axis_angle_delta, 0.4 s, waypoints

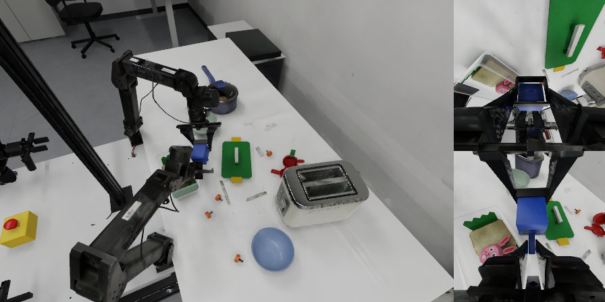R 208 -85 111, 49 53 -69, 83 -52 20, 12. L 255 -3 133, -8 -47 -88, 85 -50 19, 61. Camera 123 -568 798, 24 58 -78, 92 -39 0

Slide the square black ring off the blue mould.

right position: -0.1 0.0 0.0; rotation: 0.58 0.33 0.75 0.4; gripper: 0.0
left position: 0.5 1.4 0.2; rotation: 0.14 -0.33 -0.93 0.8; gripper: 2.1
